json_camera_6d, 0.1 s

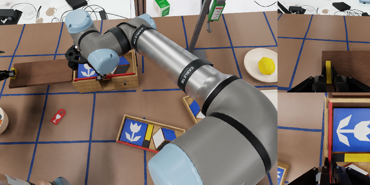R -155 -72 790, 5 43 90, -10 -90 43, 7. L -571 -89 800, -3 -26 97, 99 -11 0, 13. Camera 798, -5 -42 -91
{"right": {"position": [-0.155, -0.072, 0.790], "rotation": [-0.994, 0.109, 0.004, -0.097, -0.898, 0.429], "gripper": 0.007}, "left": {"position": [-0.571, -0.089, 0.800], "rotation": [-0.110, -0.960, -0.257, 0.994, -0.113, -0.003], "gripper": 0.013}}

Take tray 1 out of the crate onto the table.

{"right": {"position": [-0.158, -0.080, 0.766], "rotation": [-0.993, 0.114, -0.005, -0.105, -0.899, 0.425], "gripper": 0.000}, "left": {"position": [-0.571, -0.089, 0.800], "rotation": [-0.109, -0.960, -0.257, 0.994, -0.112, -0.004], "gripper": 0.000}}
